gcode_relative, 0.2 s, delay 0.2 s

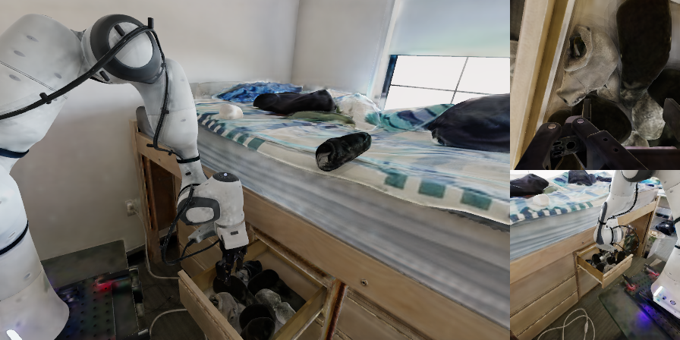R 483 2 -449, 6 -6 -100, 86 51 2, 71. Camera 201 -520 176, 50 77 -40, 85 -52 6

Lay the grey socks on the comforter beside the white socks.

G91 G1 X-1.8 Y-2.5 Z-0.2 A0.1 B0.9 C-2.6 S76.4
